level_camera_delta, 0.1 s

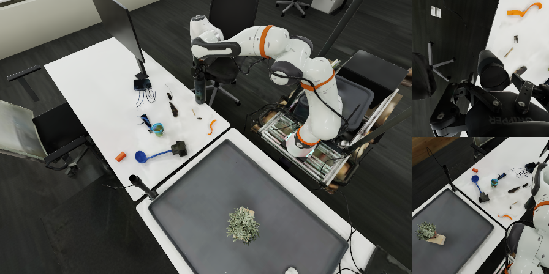R -33 778 919, 1 100 -1, -56 0 -83, 88. Camera 1002, 0 86 51, 100 0 0

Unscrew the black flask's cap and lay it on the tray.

R495503501500499501496
